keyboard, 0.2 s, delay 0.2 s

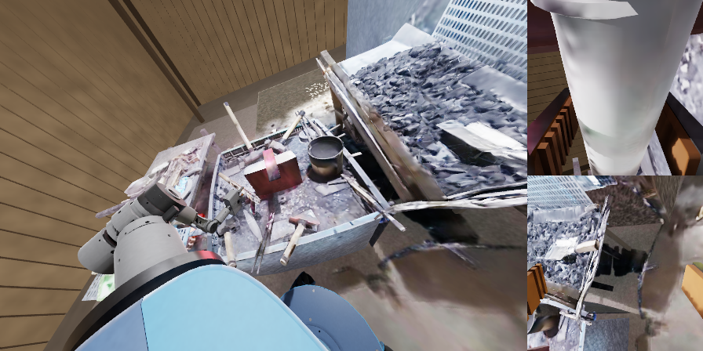R 511 144 -238, 53 62 58, 27 53 -80, 68. L -401 691 546, 35 29 89, -19 95 -24, 34. Base. Head 47 58. Camera 833, -27 71 65, 94 35 0

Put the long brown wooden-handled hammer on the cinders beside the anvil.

L> a6 f3 w5 k1 e3 j2 x34
